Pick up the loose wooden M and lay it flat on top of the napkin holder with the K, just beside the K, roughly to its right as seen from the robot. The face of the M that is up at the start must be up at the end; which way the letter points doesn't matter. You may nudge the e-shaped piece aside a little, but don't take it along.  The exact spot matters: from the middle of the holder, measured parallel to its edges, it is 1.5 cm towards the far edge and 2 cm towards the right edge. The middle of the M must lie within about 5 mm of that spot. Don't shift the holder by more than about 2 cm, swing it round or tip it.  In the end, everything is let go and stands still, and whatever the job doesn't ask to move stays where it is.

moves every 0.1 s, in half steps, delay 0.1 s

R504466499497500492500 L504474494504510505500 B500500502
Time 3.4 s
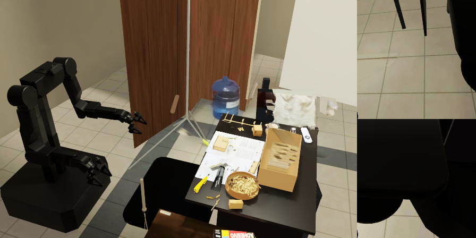C534 R397846600578551464466487407099e284826632 L440848730584551482471514405099e331826773

R510434499495498485500 L508450493508516512500
R510406499493498479500 L523404494511524507500
R508404497492500477500 L532378487511530507500
R504404499492500477500 L529378486513530508500
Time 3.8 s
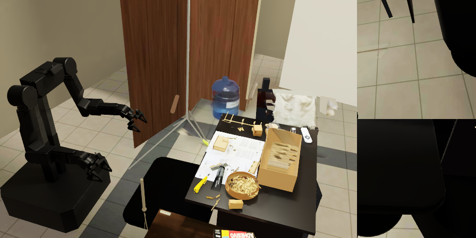C534 R399832600583540463465487407099e284826632 L440838727571565473453515413099e339822777

R500406500493500479500 L526382485513530508500
R496402501493500479500 L524388483514532510500
R494402502492498477500 L525390487514530510500
R492402503490498478500 L525394487512530511500
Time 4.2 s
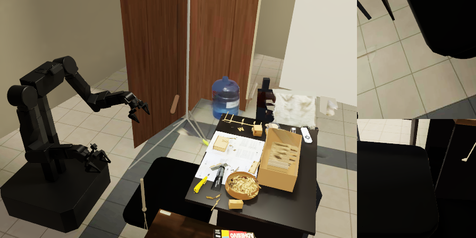C534 R398815601588527461463489408099e283826632 L443816723556575464433516428099e358813781

R488404502491500480500 L525400487513530513500
R484402501490500478500 L527408491516528516500e602400527
R482400502490500478500 L527410493517526518500e606360557
R478402503490500478500 L528412503522526516500
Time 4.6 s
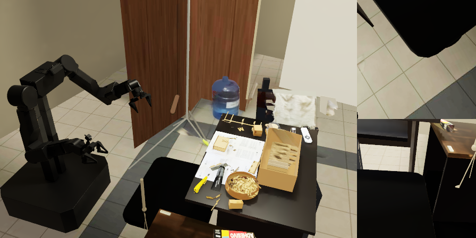C534 R395798602591513460461490409099e283826632 L445795716537582457415512449099e377793784

R476400504490500478500 L530414507522526516500
R472402505490498478500 L530416500520524516500e574304532
R471400508490498478500 L531418504520522516500e560302509
R465404508488500479500 L533416510522520516500
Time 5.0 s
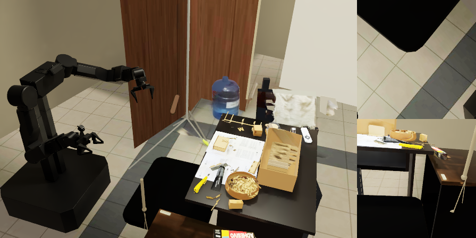C534 R390782603591499460460491409099e283826632 L447776713517590460404506472099e393758790

R464406512490500476500 L537416509520518514500
R460408512490500478500 L535426503511506509500
R458412512490500478500 L533436497507494502500
R473438507493500485500 L512470492
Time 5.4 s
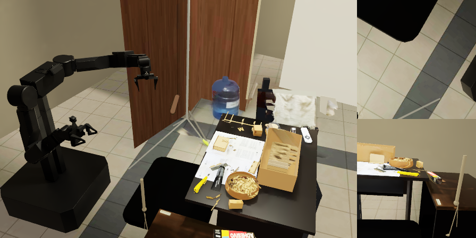C534 R383766606590484459458492410099e283826631 L452758713509594466402502481099e398731787

R489472504496498493500 L507498496
R500490500 L503506497
R501496497 L503506497
L503506495
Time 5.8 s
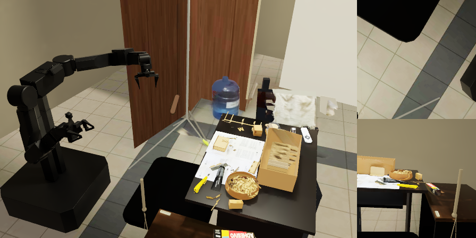C534 R381762606590481460458493409099e283826631 L452757713510594467402503480099e398728786

L503506495
L501504496
L501502496
L501504496
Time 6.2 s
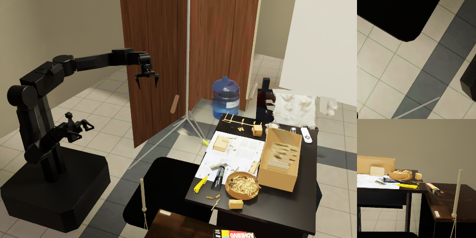C534 R381762606590481460458493410099e283826630 L453757713509594467402503480099e398728786

L500502494
L498504494
L498502494
L498502494
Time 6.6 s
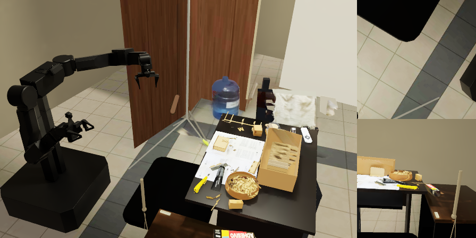C534 R381762606590480460458492409099e283826630 L452758713509594467402502480099e398728785

L498502494
L498502494
L498502494
L501504496
L501502496
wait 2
B505501500
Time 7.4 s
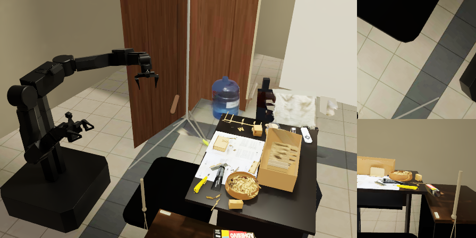C534 R381762606590480460458492409099e284826630 L452758713509594467402502480099e399728785

B510501500
B515501500
B519501500
B520502500
B521502500
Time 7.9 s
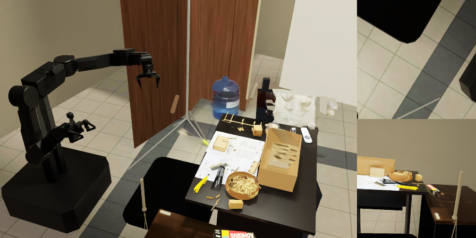C534 R385762605590480460458492409099e286826629 L456758712509594467402502480099e401728784

B520502500
B521502500
B521502500
B521502500
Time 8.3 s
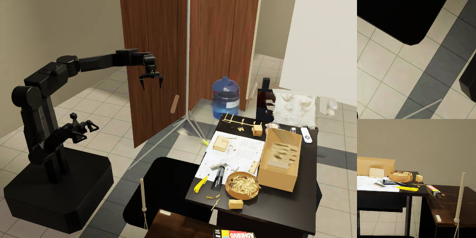C534 R389762603590480460458492409099e291826628 L461758710509594467402502480099e406728783

B521503500
B521503500
B520503500
B520502500
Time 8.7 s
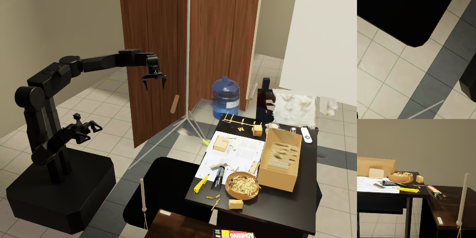C534 R394762602590480460458492409099e296826626 L466758709509594467402502480099e411728781

B520502500
B521502500
B521502500
B521502500
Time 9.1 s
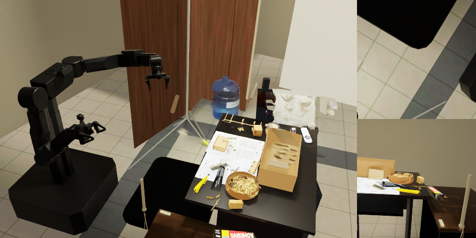C534 R399762601590480460458492409099e301826625 L470758708509594467402502480099e416728780

B521502500
B521502500
B521502500
B521503500
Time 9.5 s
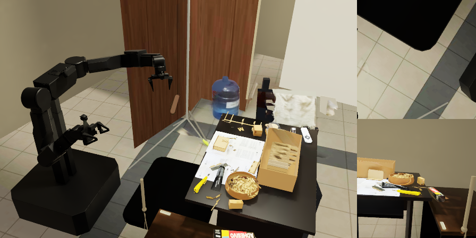C534 R404762600590480460458492409099e306826624 L475758706509594467402502480099e421728779

B520503500
B520503500
B520502500
B521502500
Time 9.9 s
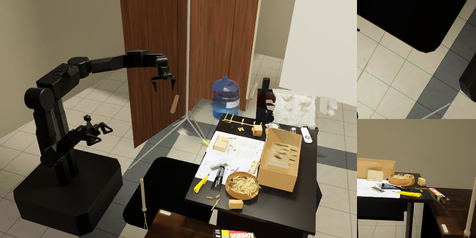C534 R409762598590480460458492409099e310826622 L480758705509594467402502480099e425728777

B521502500
B521502500
B521502500
B521502500
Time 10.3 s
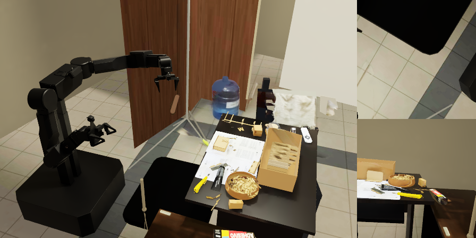C534 R413762597590480460458492409099e315826621 L485758704509594467402502480099e430728776

B521502500
B520503500
B520503500
B520503500
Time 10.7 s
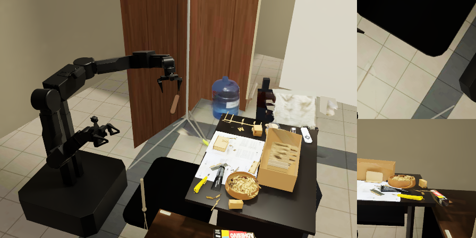C534 R418762596590480460458492409099e320826620 L489758703509594467402502480099e435728775

B521502500
B521502500
B521502500
B521502500
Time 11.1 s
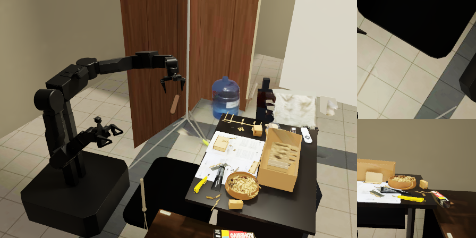C534 R423762594590480460458492409099e325826619 L494758701509594467402502480099e440728774

B521502500
B521502500
B521502500
B520502500
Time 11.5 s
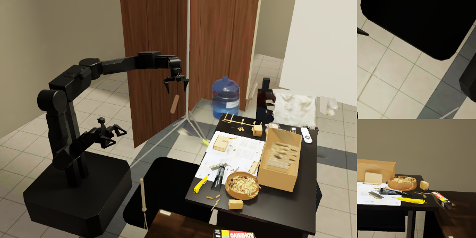C534 R428762593590480460458492409099e330826617 L499758700509594467402502480099e445728772

B520502500
B520503500
B521503500
B521503500
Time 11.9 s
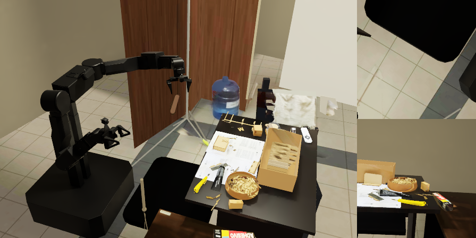C534 R432762592590480460458492409099e334826616 L504758699509594467402502480099e449728771

B521502500
B521502500
B521502500
B521502500
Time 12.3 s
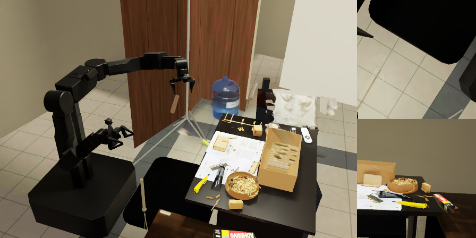C534 R437762591590480460458492409099e339826615 L509758697509594467402502480099e454728770

B521502500
B520502500
B520502500
B520502500
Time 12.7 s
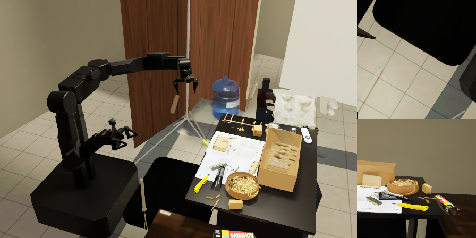C534 R442762589590480460458492409099e344826613 L513758696509594467402502480099e459728768

B520503500
B521503500
B521503500
B521502500
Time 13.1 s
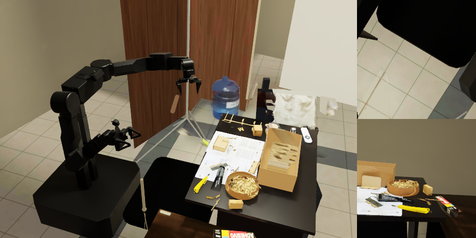C534 R447762588590480460458492409099e349826612 L518758695509594467402502480099e464728767

B521502500
B521502500
B521502500
B521502500
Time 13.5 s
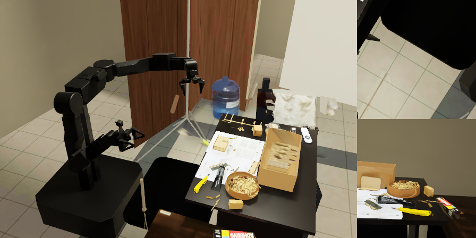C534 R452762587590480460458492409099e354826611 L523758694509594467402502480099e469728766

B521502500
B521502500
B520502500
B520503500
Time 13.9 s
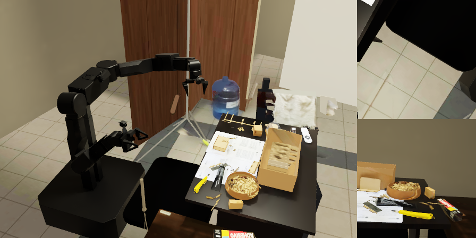C534 R457762585590480460458492409099e358826609 L528758692509594467402502480099e473728764

B520503500
B520503500
B521502500
B521502500
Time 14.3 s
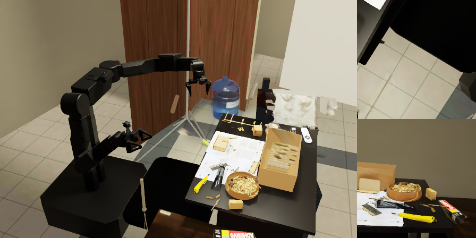C534 R461762584590480460458492409099e363826608 L533758691509594467402502480099e478728763

B521502500
B521502500
B521502500
B521502500
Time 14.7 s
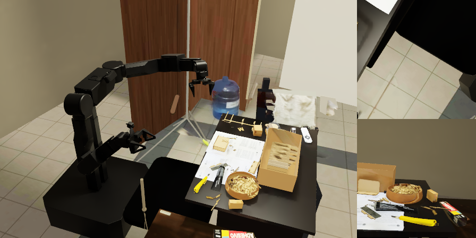C534 R466762583590480460458492409099e368826607 L537758690509594467402502480099e483728762

B521502500
B521502500
B521502500
B520503500
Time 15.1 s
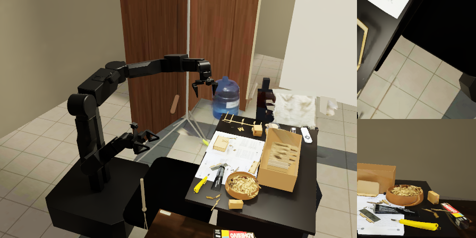C534 R471762581590480460458492409099e373826606 L542758688509594467402502480099e488728761

B520503500
B520503500
B520502500
B521502500
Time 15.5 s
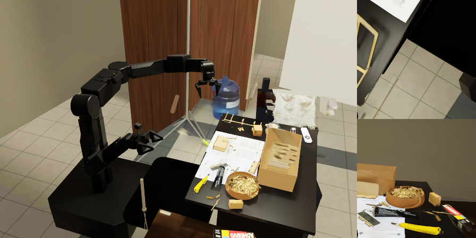C534 R476762580590480460458492409099e378826604 L547758687509594467402502480099e493728759

B521502500
B521502500
B521502500
B521502500
